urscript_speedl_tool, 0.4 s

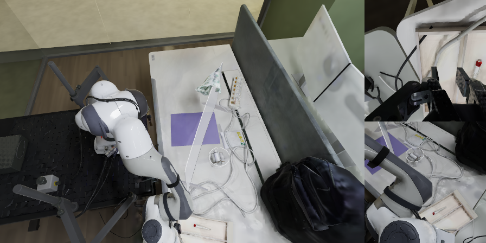R -17 1051 -2, 23 97 -9, 23 4 97, 31. Camera 1185, 0 85 53, 100 0 0

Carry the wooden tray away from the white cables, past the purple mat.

speedl(in_tool([-0.082, 0.051, 0.065, -0.10, -0.30, -0.04]), a=5)
rq_move(167)
